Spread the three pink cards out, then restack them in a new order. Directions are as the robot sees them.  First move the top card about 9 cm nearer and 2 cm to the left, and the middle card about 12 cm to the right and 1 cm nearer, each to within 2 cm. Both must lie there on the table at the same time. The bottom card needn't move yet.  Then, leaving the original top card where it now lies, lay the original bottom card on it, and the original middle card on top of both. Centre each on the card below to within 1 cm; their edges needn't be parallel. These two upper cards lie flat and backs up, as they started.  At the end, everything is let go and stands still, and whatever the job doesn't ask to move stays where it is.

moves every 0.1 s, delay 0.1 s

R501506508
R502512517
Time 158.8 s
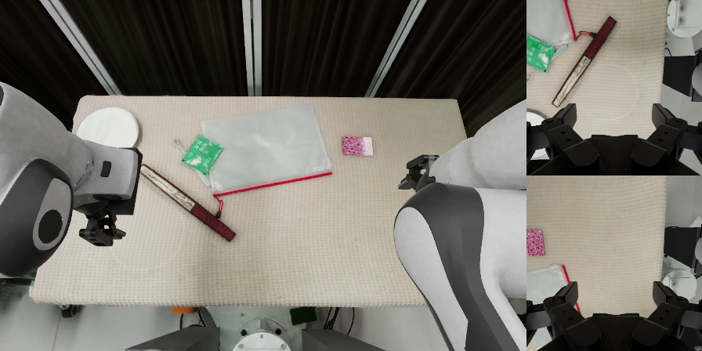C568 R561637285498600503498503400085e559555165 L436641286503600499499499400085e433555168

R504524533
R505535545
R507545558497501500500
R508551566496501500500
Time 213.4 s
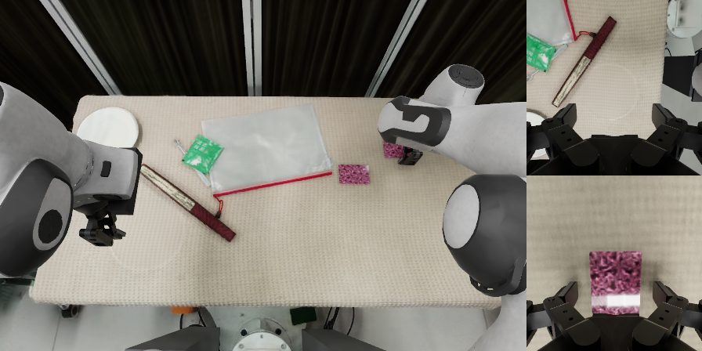C568 R597712352500600500498500400085e573577263 L436641286503600499499499400085e433555168

hold
hold
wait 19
R501501501499500500478
R501501501499500500478
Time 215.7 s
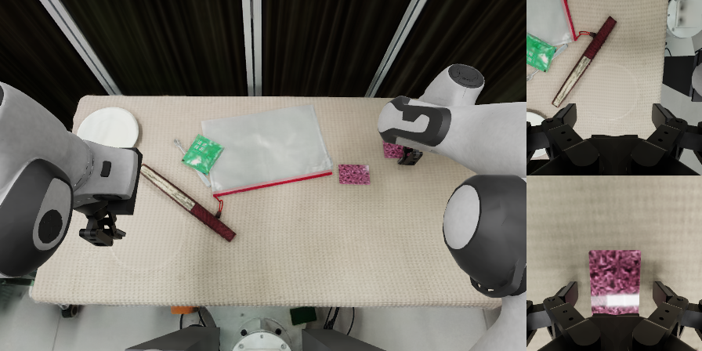C568 R597712352500600500498500400082e572577263 L436641286503600499499499400085e433555168

R501501501500500500477
R501500502500500500486
R501500502500500500492
R501500502
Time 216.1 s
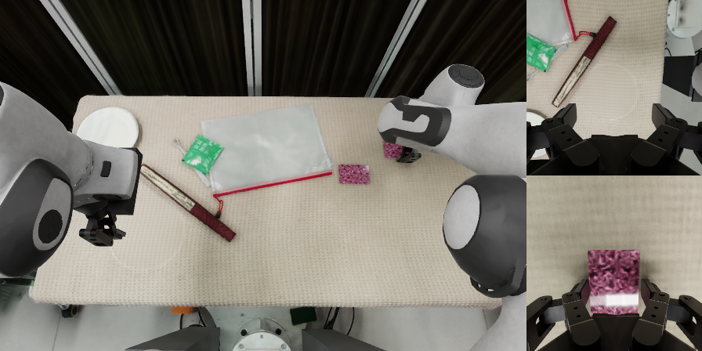C568 R597712352500600500498500400059e572577263 L436641286503600499499499400085e433555168

R501500502500500500494
R501501502
R501501501500500500494
R501502501
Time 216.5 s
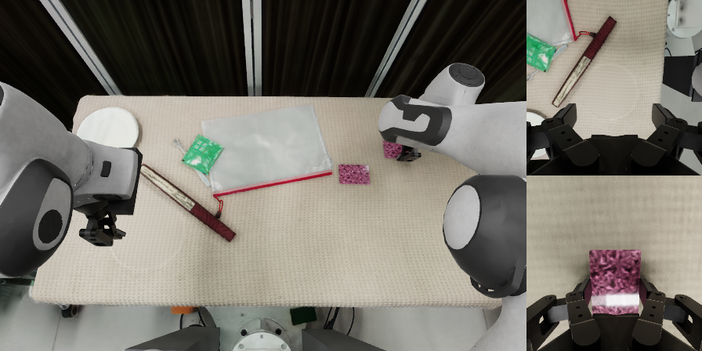C568 R597712352500600500498500400054e572577263 L436641286503600499499499400085e433555168

R501502500
R501502500
R501502500
R501502501
R501502501
R501502501
R501502501
R501502500
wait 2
R501497500500500500488
R501492500
R499483499
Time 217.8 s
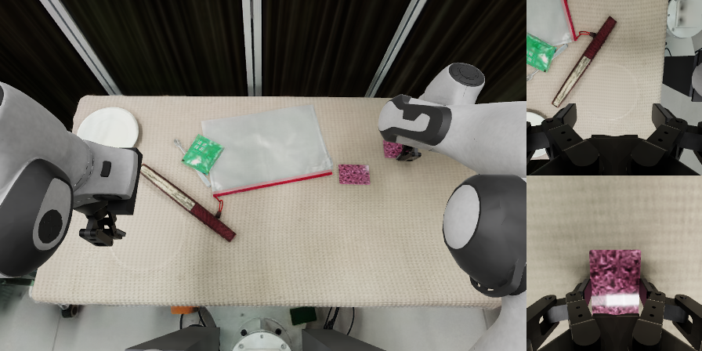C568 R597712352500600500498500400054e572577263 L436641286503600499499499400085e433555168

R496474497
R483474490
R469474481
R464478477
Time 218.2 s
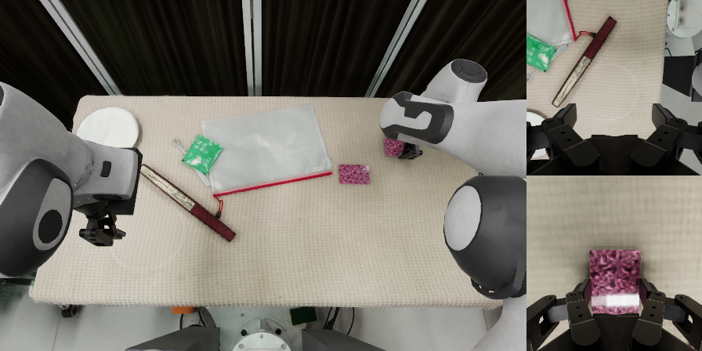C568 R596709353500600500497500400054e571576262 L436641286503600499499499400085e433555168

R456482470
R453485466
R452486464
R465486470
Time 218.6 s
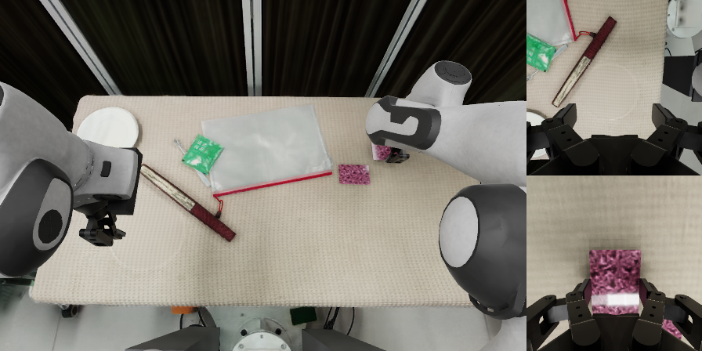C568 R583708347499600498497498400054e567572259 L436641286503600499499499400085e433555168

R465486470
R465486470
R463487469
R467487472503500499490
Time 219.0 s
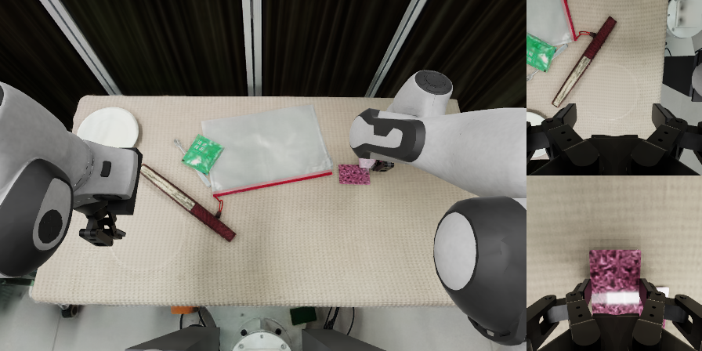C568 R574708341499600498497498400054e564568255 L436641286503600499499499400085e433555168

R471488474503499499490
R476489477503499499490
R480490479503499499490
R485490482503499499490
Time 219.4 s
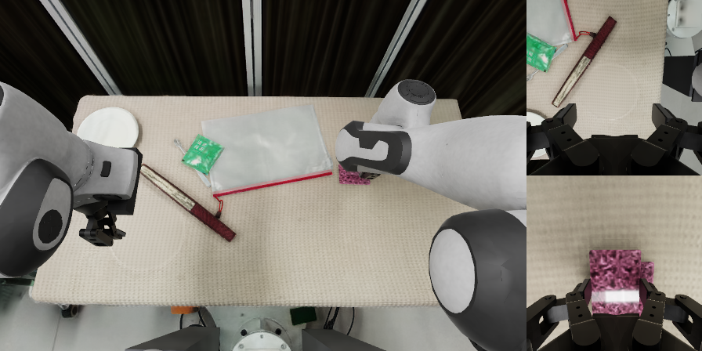C568 R566708336499600498497498400054e561566253 L436641286503600499499499400085e433555168

R489494485503499498490
R492496487503499498490
R493498489
R494497490
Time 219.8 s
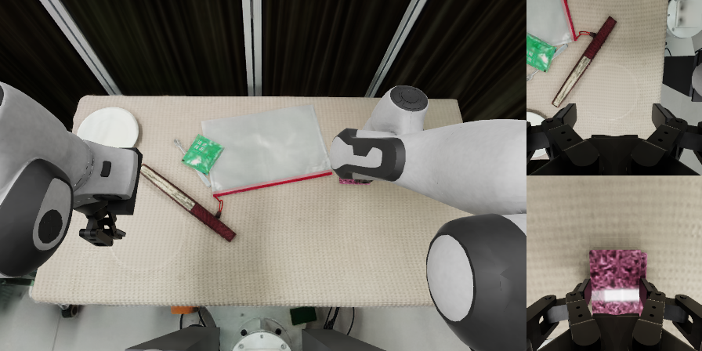C568 R564709334499600498497498400054e560565252 L436641286503600499499499400085e433555168

R495499492
R496500494
R497501494
R497502495
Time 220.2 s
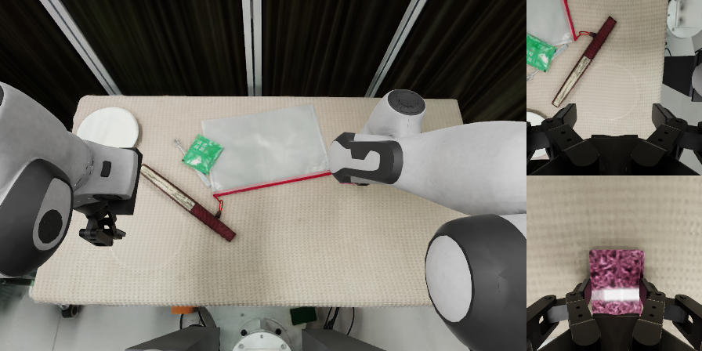C568 R563710333499600498497498400054e560565253 L436641286503600499499499400085e433555168

R497500495
R497499496
R497498496
R497498496
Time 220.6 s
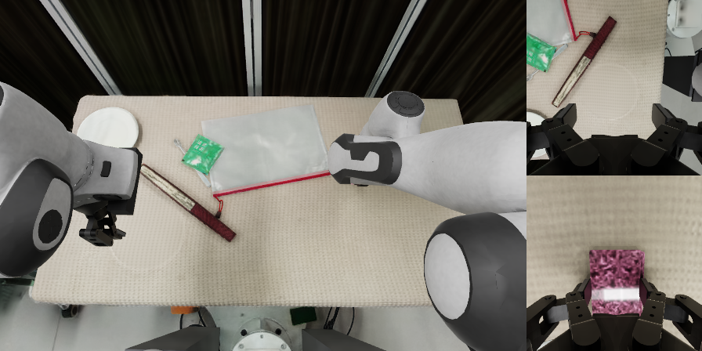C568 R563711333499600498497498400054e560566253 L436641286503600499499499400085e433555168

R497498496
R497498496
R497498495
R497497494
R498497494
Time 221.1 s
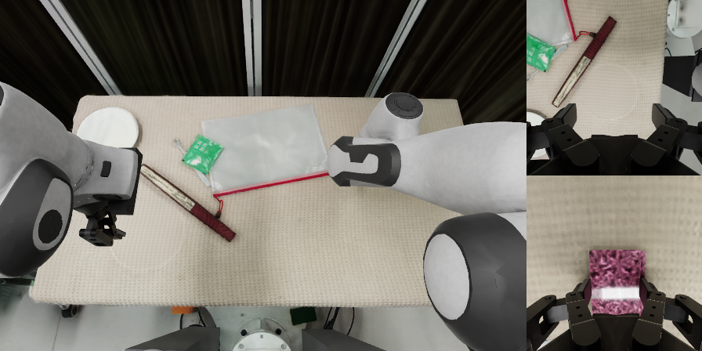C568 R563711334500600500498500400054e560566253 L436641286503600499499499400085e433555168

R498494494
R498492495
R500492497
R501492499
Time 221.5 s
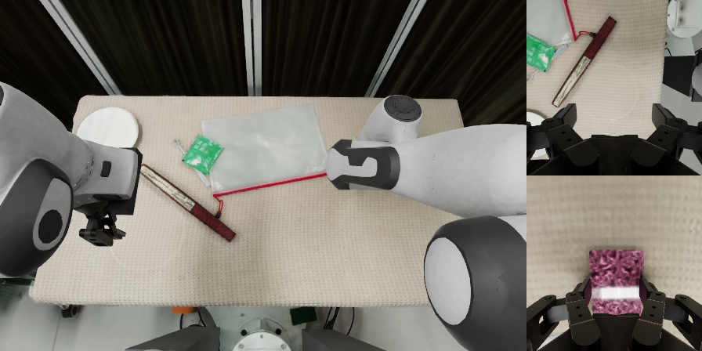C568 R562711332500600500498500400054e560565252 L436641286503600499499499400085e433555168

R502493501
R502494501
R502495502
R502496502
R502496502
R502496502
R502496503
R502496503
R502496503
R502496503
R502496502
R502496502
R502497501
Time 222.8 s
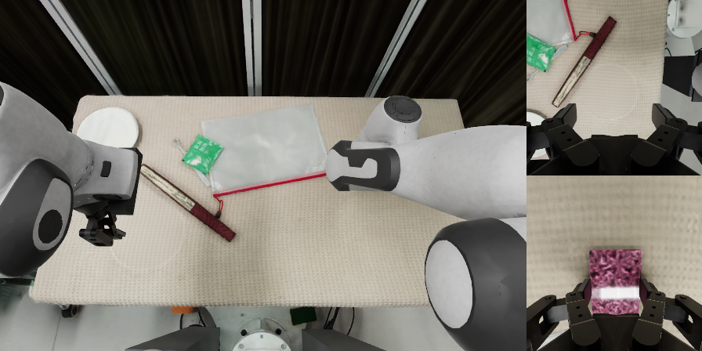C568 R562710332500600501498501400054e559565251 L436641286503600499499499400085e433555168

R502499501
hold
hold
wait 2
R500501499499500501531
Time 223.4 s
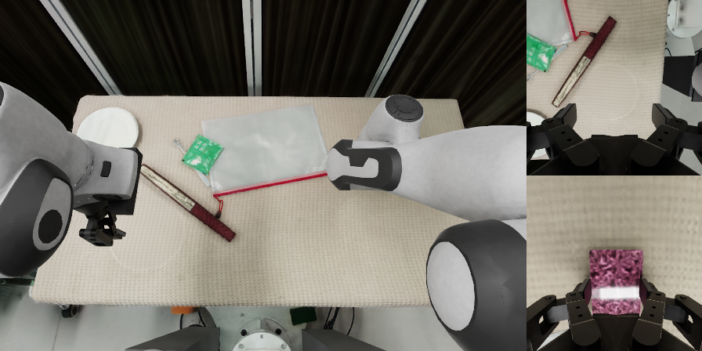C568 R563710332500600501498501400054e560564251 L436641286503600499499499400085e433555168

R500501499499500501531
R499500499499500501531
R498499500499500501522
R497495501499500501514
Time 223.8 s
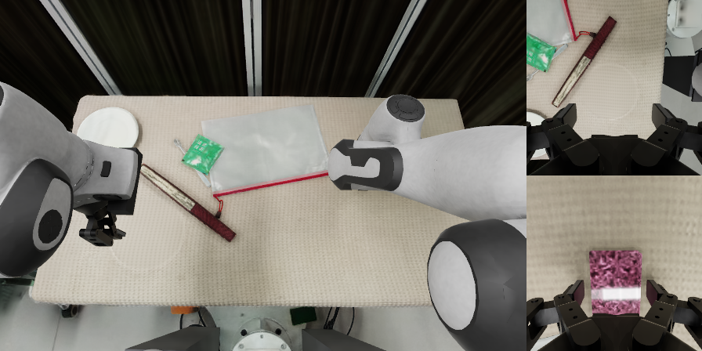C568 R563710332500600500497500400080e560564251 L436641286503600499499499400085e433555168

R497490501500500500506
R498482502
R498474502
R498460501
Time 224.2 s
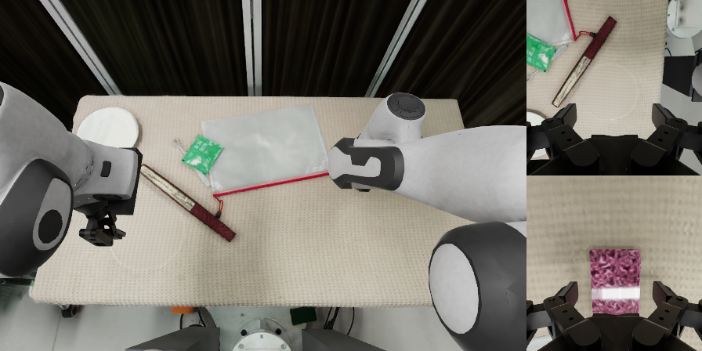C568 R563707332500600500497500400085e560563249 L436641286503600499499499400085e433555168

R498448500
R498441499
R499439499
R499448498
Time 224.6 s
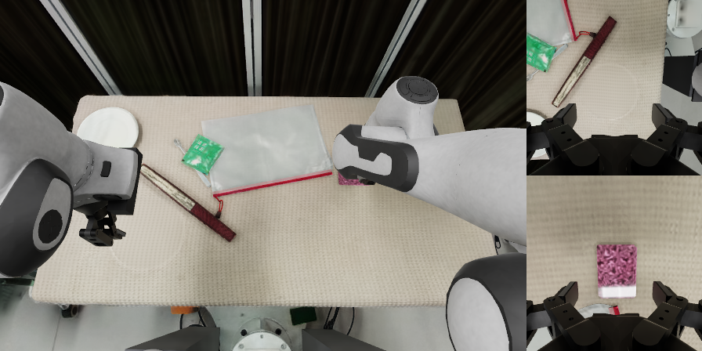C568 R563693333500600500498500400085e560558241 L436641286503600499499499400085e433555168

R499458498
R499475498
R499488498
R499497499
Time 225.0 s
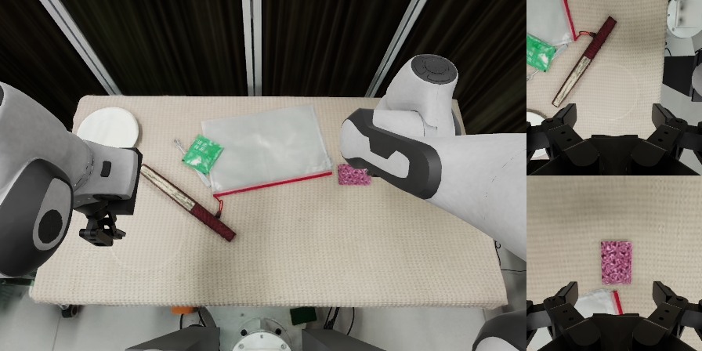C568 R563682332500600501498501400085e560554234 L436641286503600499499499400085e433555168

hold
hold
hold
hold
hold
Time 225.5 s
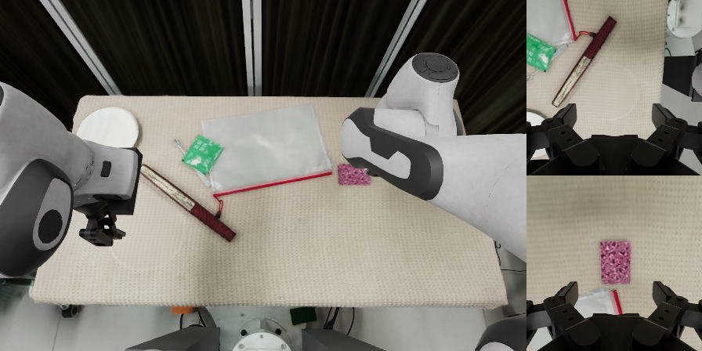C568 R563682332500600500497500400085e560554233 L436641286503600499499499400085e433555168

hold
hold
hold
hold
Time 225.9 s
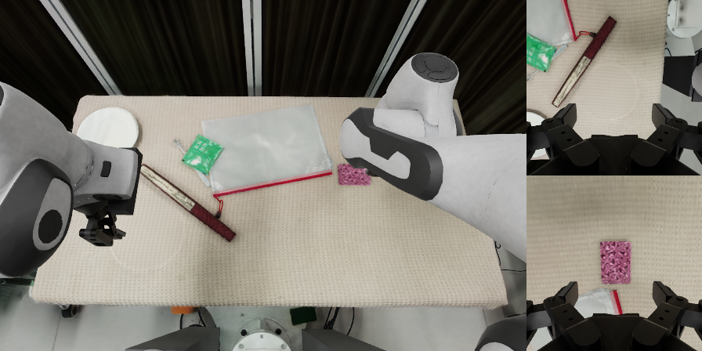C568 R562682332500600500497500400085e560554233 L436641286503600499499499400085e433555168

hold
hold
hold
hold
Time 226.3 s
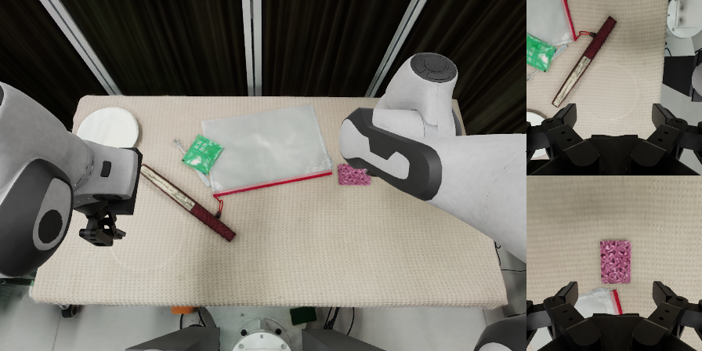C568 R562682332500600500497500400085e560554233 L436641286503600499499499400085e433555168

hold
hold
hold
hold
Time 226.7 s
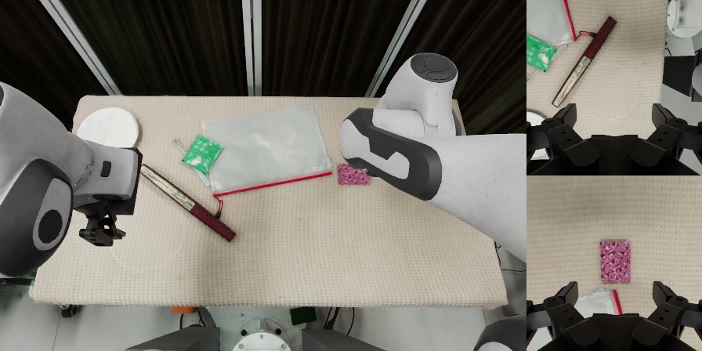C568 R562682332500600500497500400085e560554234 L436641286503600499499499400085e433555168

done
